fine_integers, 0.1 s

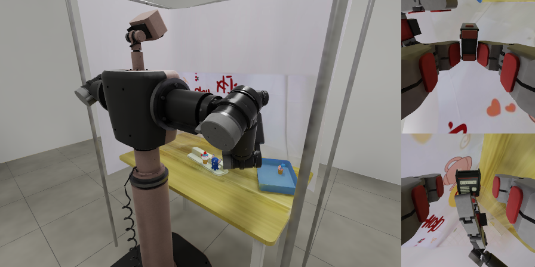R 557 -60 221, 54 65 -53, -70 0 -71, 91. L 580 -12 216, 39 -92 -2, 71 32 -63, 25. Camera -414 -637 572, 72 61 -34, 64 -76 0
55689,-6012,22071,-17171,12592,-712,9149,58026,-1196,21553,4337,17338,-13959,2464

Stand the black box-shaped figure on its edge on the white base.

54913,-6988,22926,-17167,12596,-713,10600,57981,-1212,21516,4300,17391,-13961,2470
